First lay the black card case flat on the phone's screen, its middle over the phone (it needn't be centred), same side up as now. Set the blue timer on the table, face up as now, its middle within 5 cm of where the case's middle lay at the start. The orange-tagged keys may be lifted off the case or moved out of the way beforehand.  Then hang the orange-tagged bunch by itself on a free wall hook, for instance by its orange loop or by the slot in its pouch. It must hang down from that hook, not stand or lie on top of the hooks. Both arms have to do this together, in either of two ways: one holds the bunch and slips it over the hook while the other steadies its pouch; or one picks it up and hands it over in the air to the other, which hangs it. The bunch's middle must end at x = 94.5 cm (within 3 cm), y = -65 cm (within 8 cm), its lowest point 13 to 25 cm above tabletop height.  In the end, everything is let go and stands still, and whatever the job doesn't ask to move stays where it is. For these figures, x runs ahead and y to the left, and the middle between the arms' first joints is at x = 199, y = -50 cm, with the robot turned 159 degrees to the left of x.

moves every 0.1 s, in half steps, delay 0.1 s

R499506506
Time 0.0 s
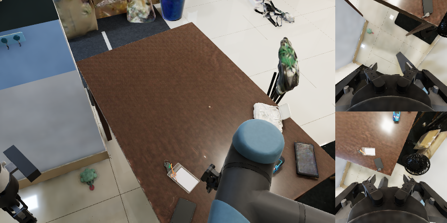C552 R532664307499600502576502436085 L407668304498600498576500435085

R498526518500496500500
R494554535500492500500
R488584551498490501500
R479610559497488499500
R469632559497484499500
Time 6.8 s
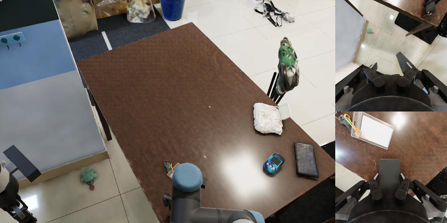C552 R510733322500600500592500461062 L407668304498600498576500435085

R500496500
hold
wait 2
R508498512
R528494542500498500490
R558488584500496500490
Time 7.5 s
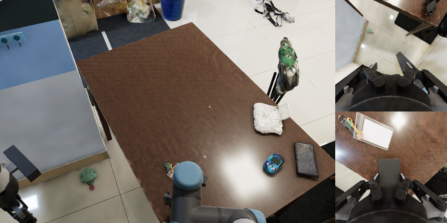C552 R510732324500600500592500461062 L407668304498600498576500435085

R595482621500494500490
R635480648500492500490
R675482662498492501490
R710488663498492501490
R742490654498492501490
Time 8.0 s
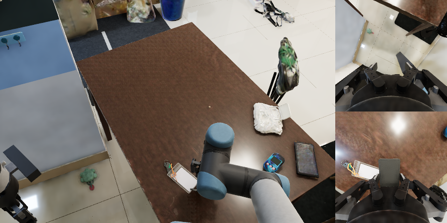C552 R538728354500600500594500466062 L407668304498600498576500435085

R765496634500490500490
R780502607500490500490
R781510575500490500490
R771512546498490501490
R743516518498492501490
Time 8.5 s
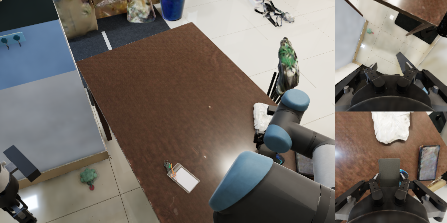C552 R599726380500600500596500473062 L407668304498600498576500435085

R706516502498494501490
R656516492
R597514491498496501490
R542510494
R509508496
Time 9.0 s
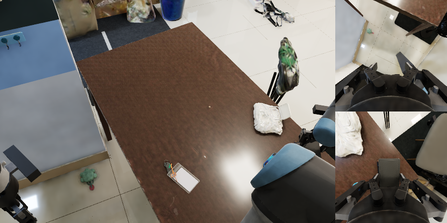C552 R637728380500600500597500477062 L407668304498600498576500435085

R499506498
R499506498
R500506500
R500506500
R500504500
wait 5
R497506495
R494510492
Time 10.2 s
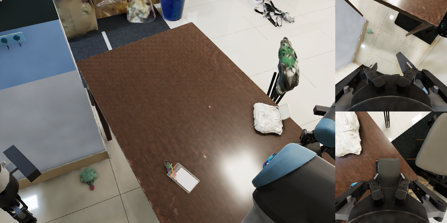C552 R638729380500600499597500477062 L407668304498600498576500435085

R493512490
R494506492
R496502493
R496500493
R497500495
